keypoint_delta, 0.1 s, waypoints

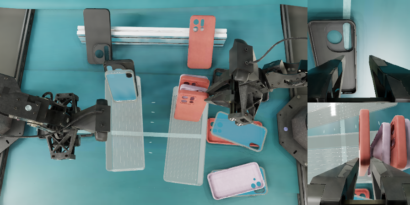R 122 618 196, -74 67 -1, 13 16 98, 11. L -215 694 125, 4 100 -1, 3 -2 -100, 28. Camera 790, -2 96 28, 100 2 0

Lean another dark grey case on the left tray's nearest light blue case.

R501505504502502511499498488 L496513502487501500487499509
